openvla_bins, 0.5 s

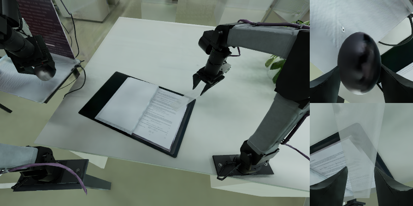R 203 -62 612, -2 59 80, 61 64 -46, 43. L -421 -130 506, -29 5 96, 87 -41 29, 59. Camera 563, 2 -57 -82

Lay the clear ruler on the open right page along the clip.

102 141 125 128 117 112 93 178 133 131 127 137 141 118
